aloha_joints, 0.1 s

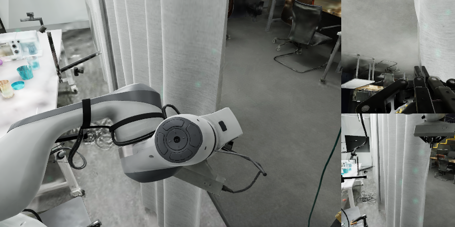R joints 37 -30 -53 -119 17 131 -57, 565 -146 541, 62 41 -67, -53 85 3, 3. Camera 201 -496 1027, 42 66 -62, 84 -54 0
[0.654, -0.521, -0.927, -2.071, 0.293, 2.292, -1.001, 0.04]

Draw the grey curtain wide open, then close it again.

[0.666, -0.547, -0.999, -2.046, 0.298, 2.275, -1.090, 0.00]
